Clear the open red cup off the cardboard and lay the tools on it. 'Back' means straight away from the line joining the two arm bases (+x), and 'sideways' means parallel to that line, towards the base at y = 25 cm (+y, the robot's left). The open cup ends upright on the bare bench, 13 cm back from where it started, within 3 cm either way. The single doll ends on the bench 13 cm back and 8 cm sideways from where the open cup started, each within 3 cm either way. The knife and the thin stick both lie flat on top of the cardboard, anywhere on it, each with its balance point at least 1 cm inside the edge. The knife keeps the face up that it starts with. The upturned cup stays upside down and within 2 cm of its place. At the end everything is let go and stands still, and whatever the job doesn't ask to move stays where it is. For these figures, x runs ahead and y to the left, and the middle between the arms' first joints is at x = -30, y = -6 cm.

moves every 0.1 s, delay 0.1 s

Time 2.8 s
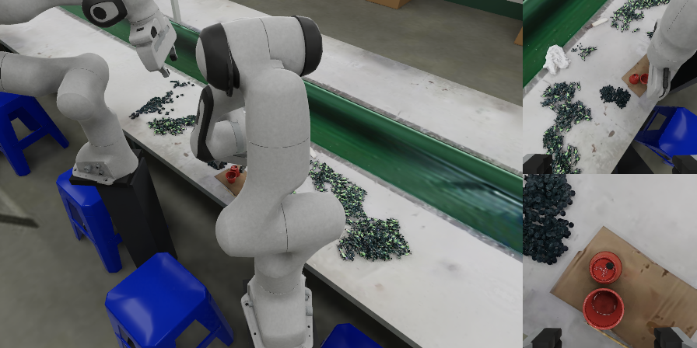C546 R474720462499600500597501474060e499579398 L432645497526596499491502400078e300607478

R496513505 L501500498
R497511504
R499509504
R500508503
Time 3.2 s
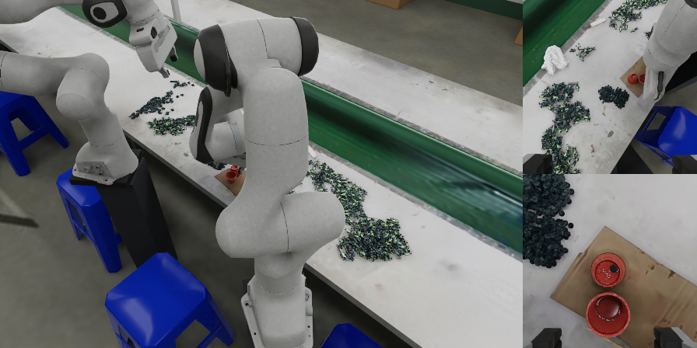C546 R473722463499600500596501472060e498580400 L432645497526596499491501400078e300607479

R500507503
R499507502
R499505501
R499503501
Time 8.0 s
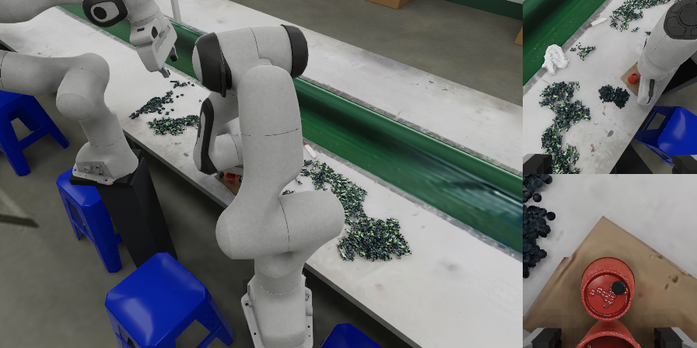C546 R474733465500600500596500472060e495588409 L432645497526597499491501400078e301607479

R501496499
R501496499
R501496499
R501496499
R501496499
R501497498
R501498498
R501499497
R501499496
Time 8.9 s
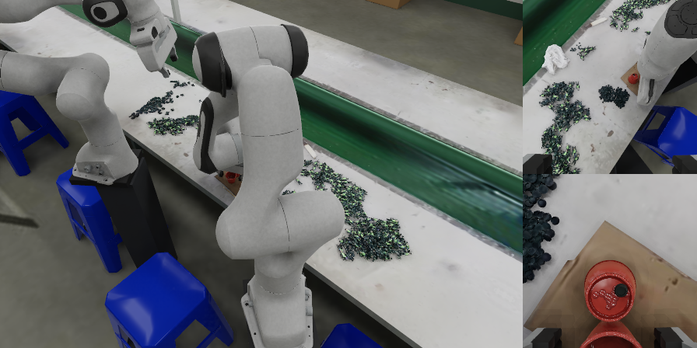C546 R473732465500600501596500472060e496587409 L432645497526597499491501400078e301607479

R501500496
R501499497
hold
hold
hold
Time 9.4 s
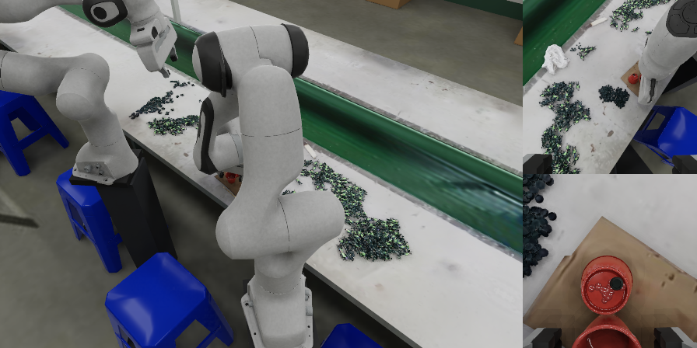C546 R474732464500600500596500472060e496587408 L432645497526597499491501400078e301607479

hold
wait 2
R500501500500500500469
R500501500500500500469
R500501501500500500483
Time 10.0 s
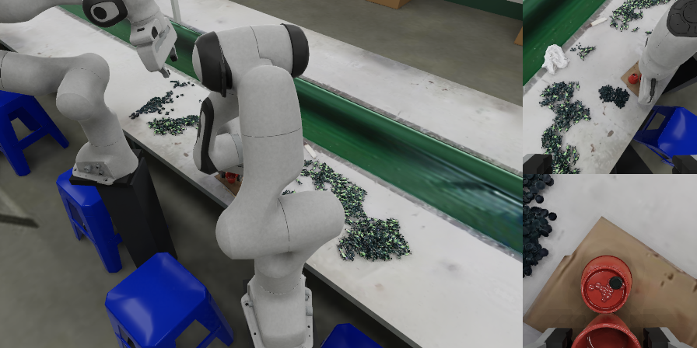C546 R474732464500600500596500472042e496587408 L432645497526597499491501400078e301607479

R500501501500500500493
R500501501500500500493
R500501501500500500493
R501492498
R502483495
R514480491
R525479488
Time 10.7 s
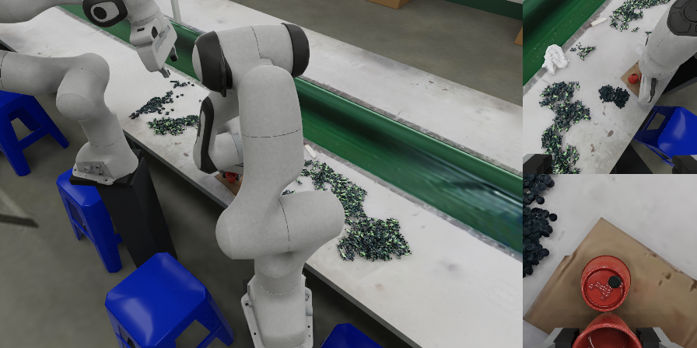C546 R474731464501600500596499472037e496586407 L432645497526597499491501400078e301607479

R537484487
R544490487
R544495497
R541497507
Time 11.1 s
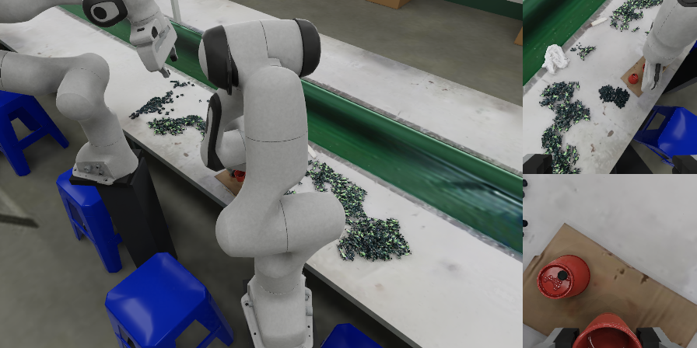C546 R484727461501600499596499470032e500582403 L432645497526597499491501400078e301607479

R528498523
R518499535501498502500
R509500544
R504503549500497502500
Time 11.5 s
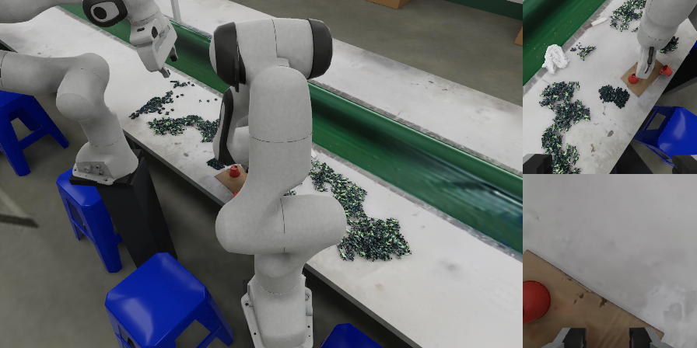C546 R494725466502600500595499470028e505581403 L432645497526597499491501400078e301607479

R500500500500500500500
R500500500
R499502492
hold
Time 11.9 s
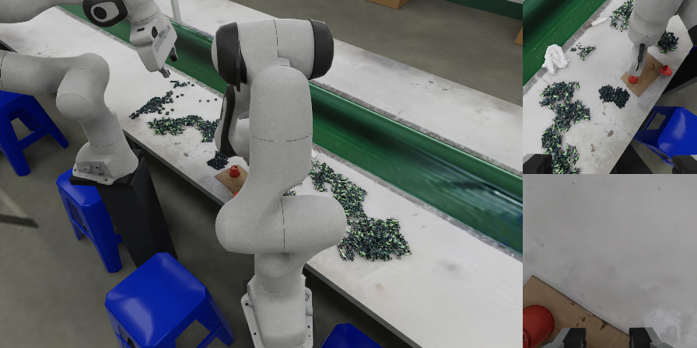C546 R495724470502600500596498471028e506582403 L432645497526597499491501400078e301607479

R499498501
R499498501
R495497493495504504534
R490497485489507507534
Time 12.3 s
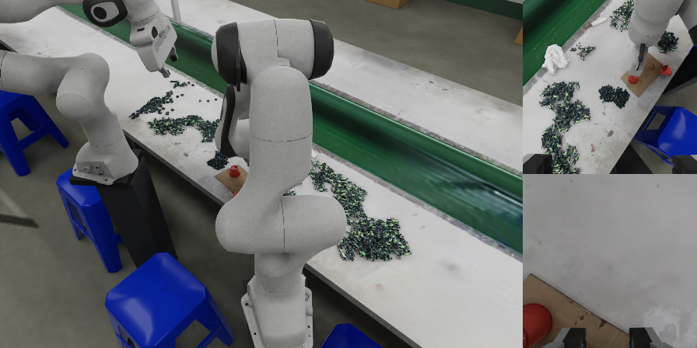C546 R495724470502600500595498470035e506581403 L432645497526597499491501400078e301607479

R485496474484510510519
R482495469482510512500
R482496467481510513500
R482498469482509513500
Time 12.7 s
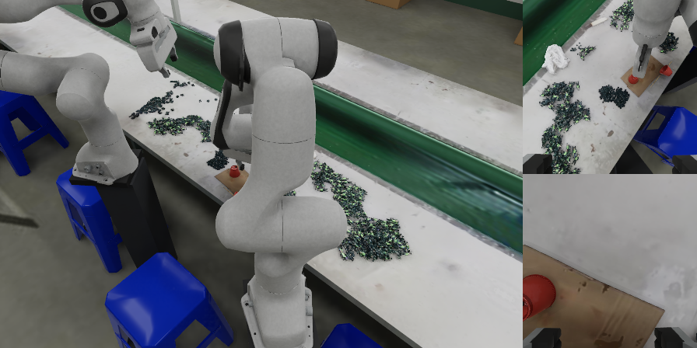C546 R491723462494599484592499460061e507580402 L432645497526597499491501400078e301607479

R486499477487507510500
R487501481489506510500
R488501484491505509500
R488502485491505509500
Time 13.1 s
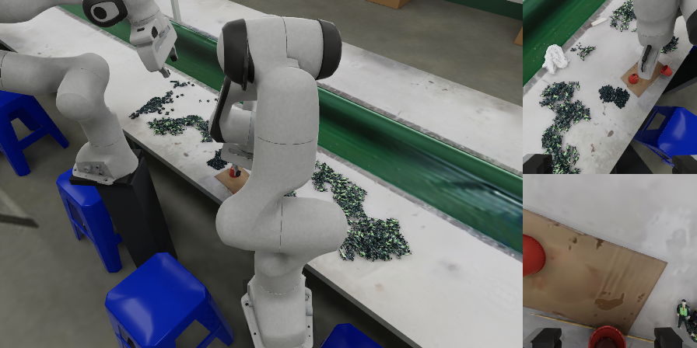C546 R487723453485594470588499452061e508580401 L432645497526597499491501400078e301607479

R489502487492504508500
R490503489494504508500
R491503491493504509500
R491504492492505509500
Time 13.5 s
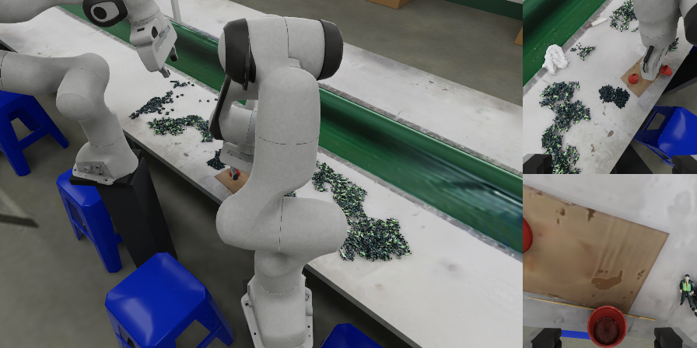C546 R485723449480591463585498448061e509580401 L433645497526597499491501400078e301607479

R491505492491506510500
R491505495491506510500
R491506499493504509500
R492507503496502508500
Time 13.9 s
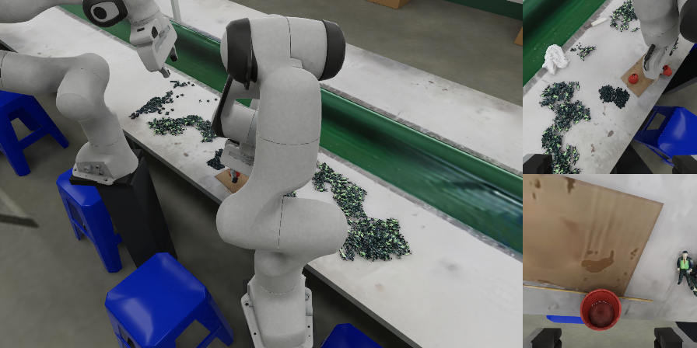C546 R485722445474587457582496443061e510580401 L433645497526597499491501400078e301607479

R491507506498501507500
R491507507499501507500
R491507507499500507500
R492507508499500506500
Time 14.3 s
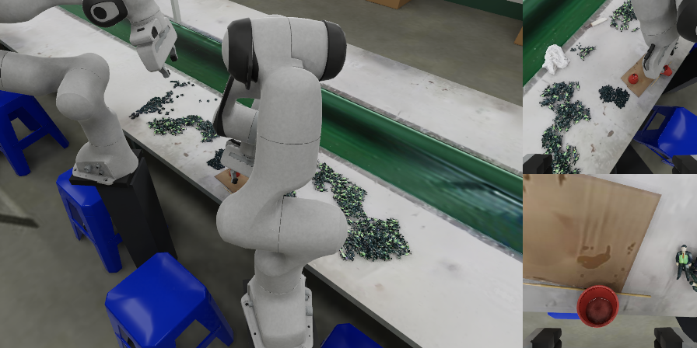C546 R484722444472585456582497442061e511580401 L433645497526597499491501400078e301607479

R494507507499500505500
R496506505499501504500
R498504503
hold
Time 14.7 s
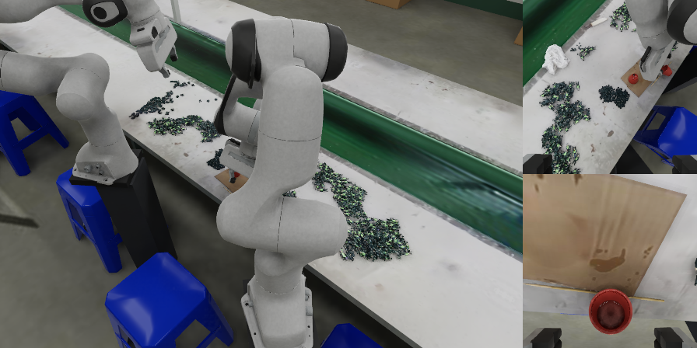C546 R483724446468583455581500442061e512582404 L433645497526597499491501400078e301607479

hold
R500497499
R500496498
R500496498
R501496498
R501497498
R501497498
R501497498
R501497498
R501497498
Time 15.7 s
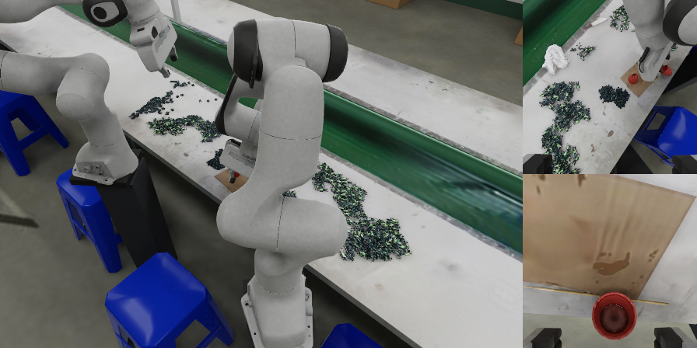C546 R482724447467583455581501442061e512583405 L433645497526597499491501400078e301607479

R501498497
R501499497
R501500498
hold
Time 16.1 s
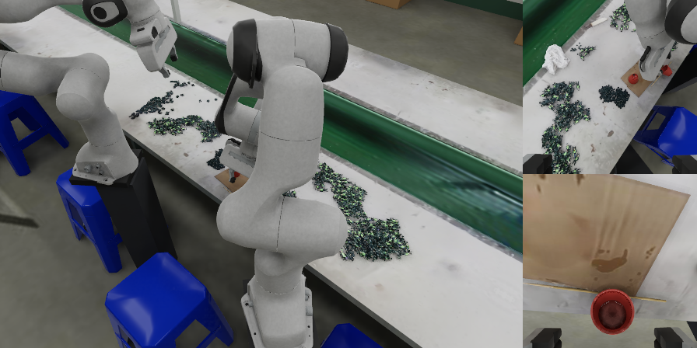C546 R483723446467583455581501442061e512582404 L433645497526597499491501400078e301607479

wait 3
R498508497
R496513495
R494517493
R494520493
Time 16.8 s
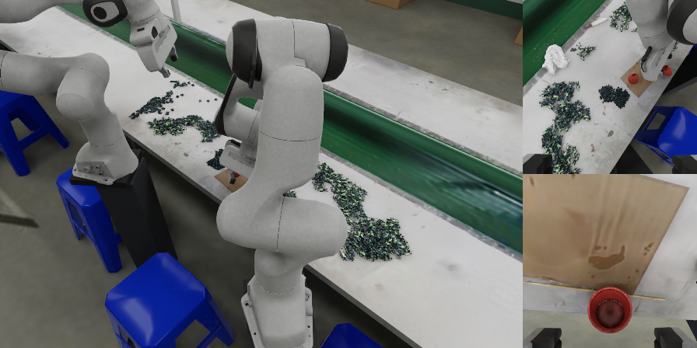C546 R482724445467583455581500442061e512582404 L433645497526597499491501400078e301607479

R495518495
R495518497
R495518498
R495518499
